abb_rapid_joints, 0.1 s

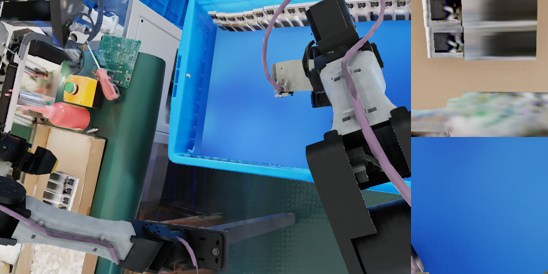R joints 20 110 59 -20 -20 -74, 345 -48 175, 17 43 -89, 97 7 22, 53. L joints 60 120 104 -79 -13 -109, 162 579 283, -24 3 -97, 21 98 -2, 81. Camera 147 -192 882, 11 48 -87, 6 -88 -47
T_ROB_R: MoveAbsJ [19.5,110.5,59.2,-19.8,-20.3,-73.9], vmax, fine, tool0;
T_ROB_R: g_MoveTo 53.0;
T_ROB_L: MoveAbsJ [59.8,119.8,103.7,-79.1,-12.8,-108.8], vmax, fine, tool0;
T_ROB_L: g_MoveTo 80.8;

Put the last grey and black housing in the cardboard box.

T_ROB_R: MoveAbsJ [16.6,115.9,64.3,-32.7,-19.2,-93.6], vmax, fine, tool0;
T_ROB_R: g_MoveTo 53.7;
T_ROB_L: g_MoveTo 66.0;
